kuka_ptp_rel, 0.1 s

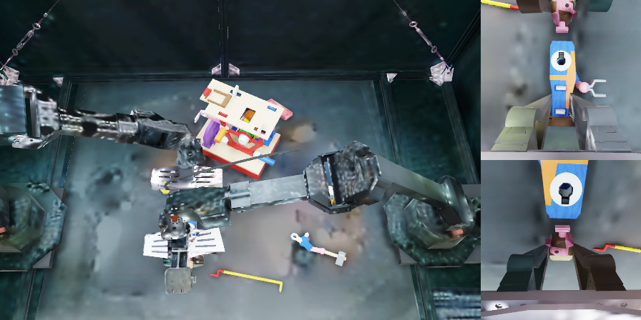R joints 3 49 -36 17 76 -91, -90 85 27, -27 -1 -96, 2 -100 1, 28. L joints 15 22 15 -20 59 -64, 40 82 35, -31 0 -95, 0 100 0, 22. Camera -313 -21 961, 45 -1 -89, -1 -100 1

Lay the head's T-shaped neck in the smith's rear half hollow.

R: PTP_REL {A1 -0.08, A2 0.14, A3 0.20, A4 0.02, A5 -0.30, A6 -0.18}
R: GRIP(0.1)
L: GRIP(0.0)
